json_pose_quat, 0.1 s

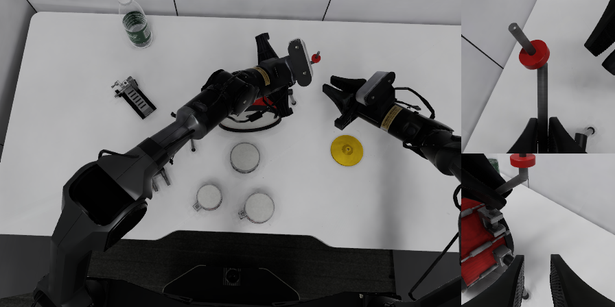R 458 -179 155, 60 73 -33, 77 -64 0, 18. L 479 -87 176, 56 -55 -62, -83 -38 -40, 7. Camera 100 16 864, 27 2 -96, 6 -100 0
{"right": {"position": [0.458, -0.179, 0.155], "rotation": [0.247, -0.738, -0.347, -0.523], "gripper": 0.018}, "left": {"position": [0.479, -0.087, 0.176], "rotation": [0.051, 0.712, -0.553, 0.431], "gripper": 0.007}}

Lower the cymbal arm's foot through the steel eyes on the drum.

{"right": {"gripper": 0.019}, "left": {"position": [0.480, -0.086, 0.168], "rotation": [0.052, 0.712, -0.551, 0.431], "gripper": 0.000}}
